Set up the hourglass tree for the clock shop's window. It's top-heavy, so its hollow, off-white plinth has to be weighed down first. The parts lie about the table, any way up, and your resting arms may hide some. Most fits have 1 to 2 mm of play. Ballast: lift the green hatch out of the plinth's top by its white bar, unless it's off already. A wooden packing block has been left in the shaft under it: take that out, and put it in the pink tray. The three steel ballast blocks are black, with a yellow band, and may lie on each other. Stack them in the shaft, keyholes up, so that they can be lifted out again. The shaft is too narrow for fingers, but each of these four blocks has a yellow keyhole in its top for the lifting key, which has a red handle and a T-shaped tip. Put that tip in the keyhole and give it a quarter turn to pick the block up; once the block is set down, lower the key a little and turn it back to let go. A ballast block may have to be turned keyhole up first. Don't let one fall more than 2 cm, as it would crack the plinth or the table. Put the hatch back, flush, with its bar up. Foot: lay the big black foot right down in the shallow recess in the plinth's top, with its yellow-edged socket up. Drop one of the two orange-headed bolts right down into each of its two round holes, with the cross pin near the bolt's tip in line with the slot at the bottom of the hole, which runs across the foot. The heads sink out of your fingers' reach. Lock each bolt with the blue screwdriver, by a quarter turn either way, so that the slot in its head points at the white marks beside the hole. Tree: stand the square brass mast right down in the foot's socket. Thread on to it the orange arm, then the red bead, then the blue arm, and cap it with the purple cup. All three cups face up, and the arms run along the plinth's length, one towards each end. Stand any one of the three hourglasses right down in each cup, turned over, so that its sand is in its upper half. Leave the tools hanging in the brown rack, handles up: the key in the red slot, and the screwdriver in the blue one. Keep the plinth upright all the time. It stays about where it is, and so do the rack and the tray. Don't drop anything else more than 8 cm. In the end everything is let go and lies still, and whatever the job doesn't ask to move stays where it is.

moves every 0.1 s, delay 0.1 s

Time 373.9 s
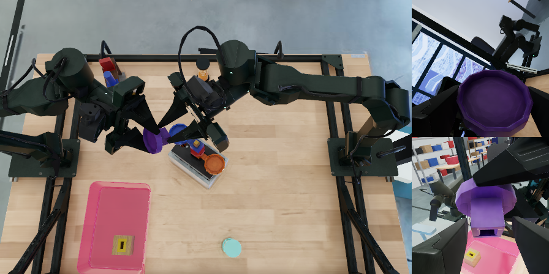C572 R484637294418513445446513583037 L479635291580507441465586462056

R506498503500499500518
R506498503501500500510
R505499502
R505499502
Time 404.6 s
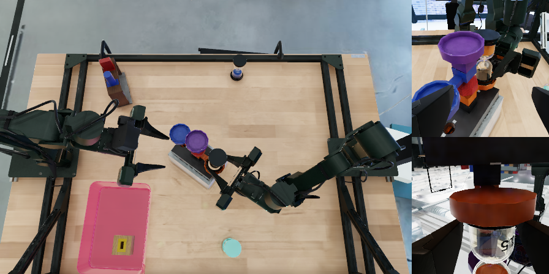C572 R509689296417498555444501417045 L480667293591542492492499400067

hold
R504500497
R508501495
R506501496
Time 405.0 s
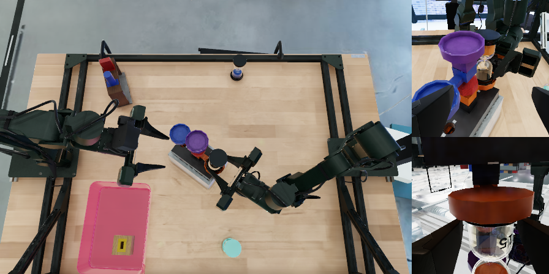C572 R510689295417498555445501417045 L480667293591542492492499400067

R505500497
R506500496
R506500496
R506500497500501500509
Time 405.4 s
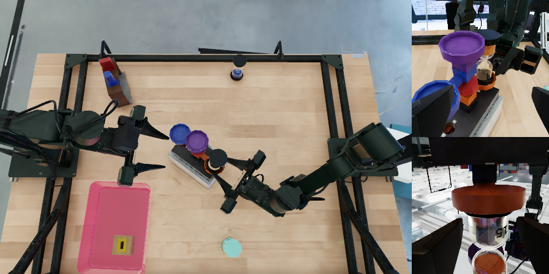C572 R512689293417498555445501417045 L480667293591542492492499400067

R506500497500500500509
R506500496500500500505
R505500498
R504499497
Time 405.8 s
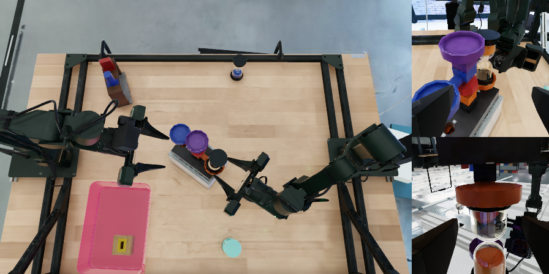C572 R514689292417498555445501417054 L480667293591542492492499400067

R504499497
R504499498
R504499499
R503500498
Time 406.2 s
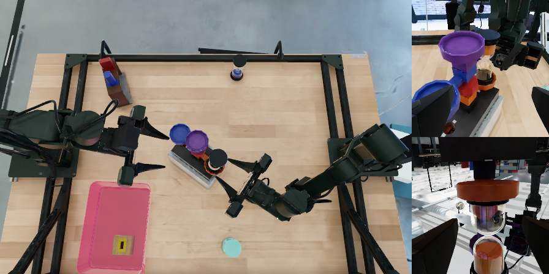C572 R516688291417498555445501417054 L480667293591542492492499400067

R503500498
R503495498
R503489499
R502492499
